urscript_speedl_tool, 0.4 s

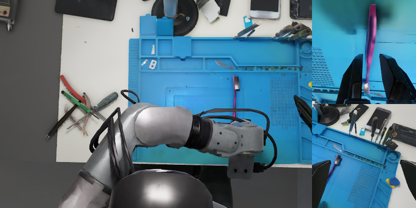R 285 664 76, -31 60 74, 93 4 36, 82. L 159 817 5, 7 99 8, -100 6 4, 21. Camera 865, -3 100 8, 100 3 0

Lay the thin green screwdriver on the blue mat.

speedl(in_tool([0.000, 0.000, 0.000, 0.00, 0.00, 0.00]), a=5) # right
rq_move(0) # right
speedl(in_tool([-0.046, 0.128, -0.024, 0.14, 0.74, -1.24]), a=5) # left
rq_move(190) # left
